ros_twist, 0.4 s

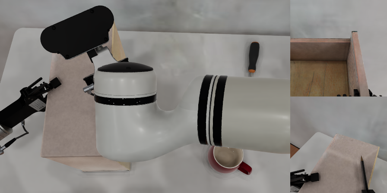R 406 137 343, 49 27 -83, 46 -89 -2, 7. L 397 261 296, 60 -80 2, -1 1 100, 16. Camera 162 7 861, 34 9 -94, 2 -100 -9

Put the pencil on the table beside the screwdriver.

right_twist: {linear: {x: 0.069, y: -0.247, z: -0.129}, angular: {x: 0.01, y: 0.02, z: -0.55}}
right_gripper: {position: 0.000}
left_twist: {linear: {x: 0.000, y: 0.000, z: 0.000}, angular: {x: 0.00, y: 0.00, z: 0.00}}
left_gripper: {position: 0.000}
